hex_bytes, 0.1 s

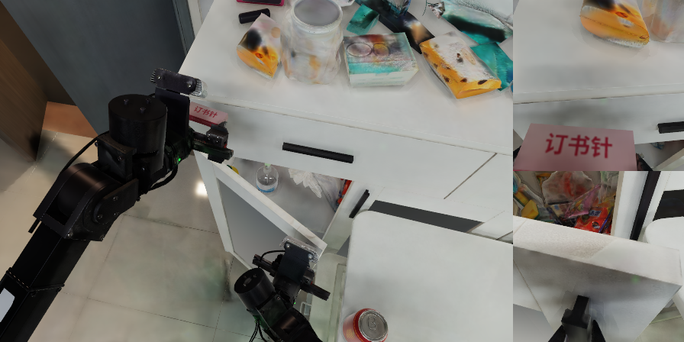R 98 732 216, 43 42 80, 89 -1 -47, 14. L -93 430 352, 32 45 83, 93 0 -36, 70. Camera 788, 0 86 51, 100 0 0

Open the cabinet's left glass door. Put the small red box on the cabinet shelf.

7F27F57E1800800800FFF7F580D7EF7E97F78085D5
